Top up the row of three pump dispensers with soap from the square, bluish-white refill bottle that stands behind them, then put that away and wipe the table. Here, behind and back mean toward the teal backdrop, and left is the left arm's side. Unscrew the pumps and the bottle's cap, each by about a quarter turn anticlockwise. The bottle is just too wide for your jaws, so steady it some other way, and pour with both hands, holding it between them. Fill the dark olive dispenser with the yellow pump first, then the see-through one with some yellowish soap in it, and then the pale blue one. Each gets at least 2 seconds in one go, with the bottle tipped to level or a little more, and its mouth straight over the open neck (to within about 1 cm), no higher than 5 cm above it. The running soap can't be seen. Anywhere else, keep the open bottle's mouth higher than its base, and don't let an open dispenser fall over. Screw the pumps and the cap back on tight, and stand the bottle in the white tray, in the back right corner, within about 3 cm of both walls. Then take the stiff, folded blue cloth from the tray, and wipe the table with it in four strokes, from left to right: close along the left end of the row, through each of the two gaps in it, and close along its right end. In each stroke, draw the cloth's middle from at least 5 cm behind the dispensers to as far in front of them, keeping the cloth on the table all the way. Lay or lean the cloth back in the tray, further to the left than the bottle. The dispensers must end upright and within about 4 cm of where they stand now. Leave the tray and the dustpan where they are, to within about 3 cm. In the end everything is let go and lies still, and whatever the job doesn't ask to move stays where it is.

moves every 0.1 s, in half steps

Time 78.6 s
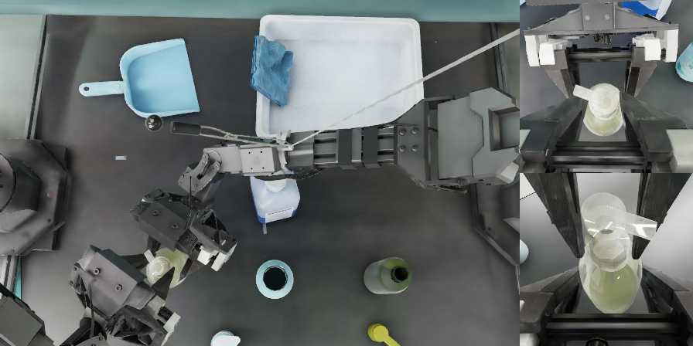C575 R460686259458557429414501551049 L464673263540567562584499446030

L492508496497454503490
L489508496497454503490
L489508496497454505490
L491508495497454505490
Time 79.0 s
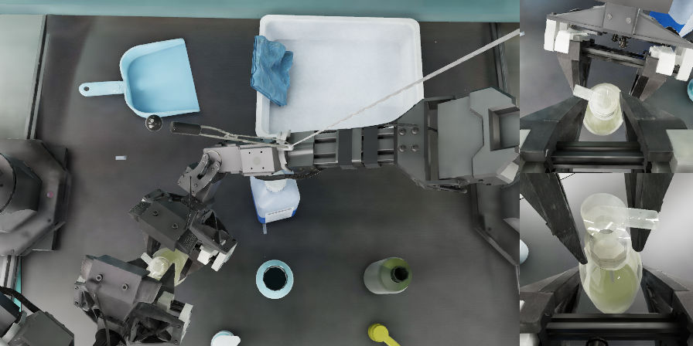C575 R460686259458557429414501551049 L463673263523567570596498470030

L491508495497454505490
L491508495497456503490
L491506495497456503490
L491504495495454504490
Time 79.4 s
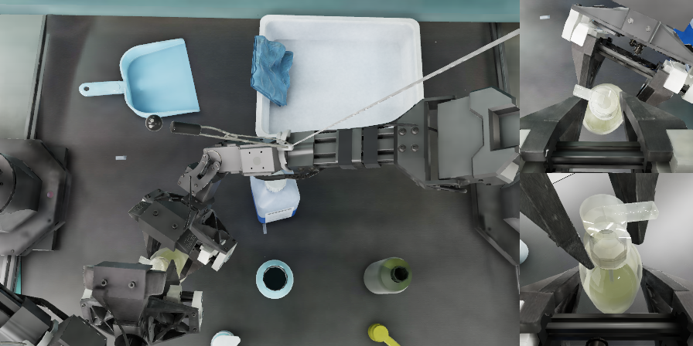C575 R460686259458557429414501551049 L463673263504568574600497497030

L489504493495454504490
L489502493495454504490
L489502493495454504490
L491492492495470504490
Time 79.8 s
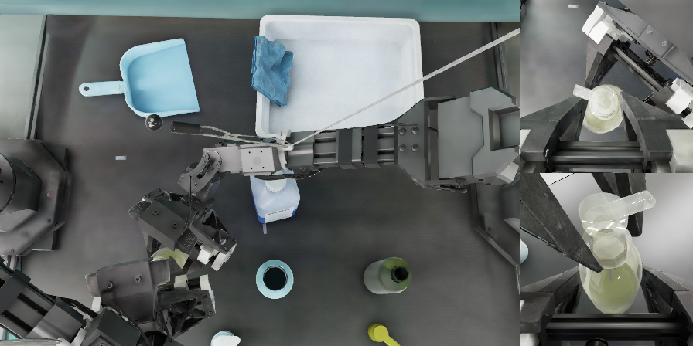C575 R460686259458557429414501552049 L462672263486568572597497522030

L491480492497486505490
L494470492498494504490
R501500494 L495460491
R501500494 L496468493
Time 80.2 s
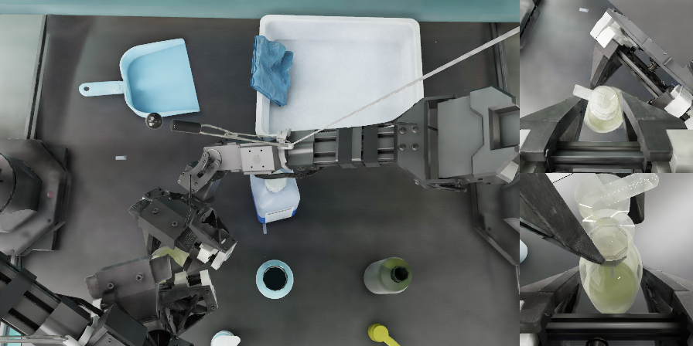C575 R460686260458557430415501552049 L461669263480567572596499527030

R501500494 L496478493
L498482491
L500484490495502497490
L500484490495502497490
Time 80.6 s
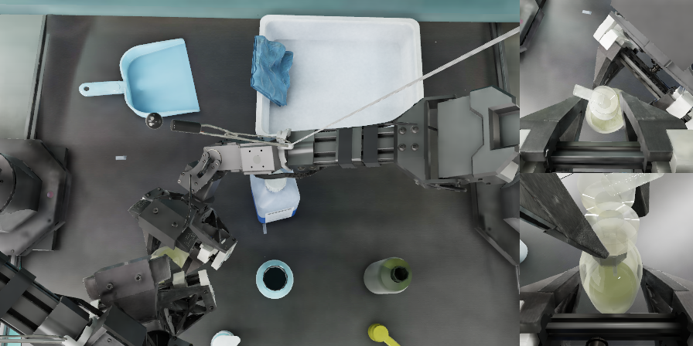C575 R460686260458557429414501552049 L461669263480567571596500527030

L501486492
L502488496
L503492497
L503496500
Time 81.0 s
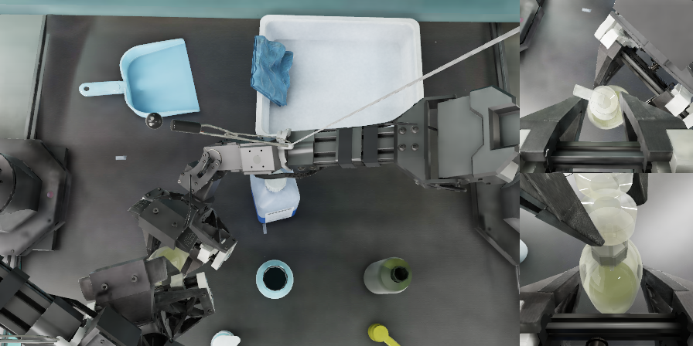C575 R460686260458557429414501552049 L461667262481569570596499527030

hold
hold
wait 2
R500502500500500500516
R500502500500500500516
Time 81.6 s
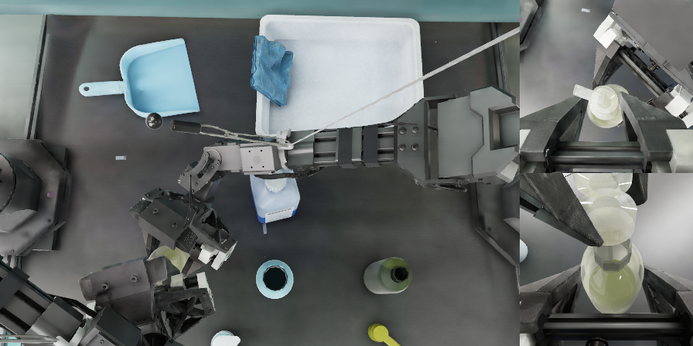C575 R460686259458557429414501551057 L461667262481569570596499527030

R499500498500500500512
hold
R499500506
R498498507
R499498506
R498498504
hold
R498500504
hold
R510486518
R519474533
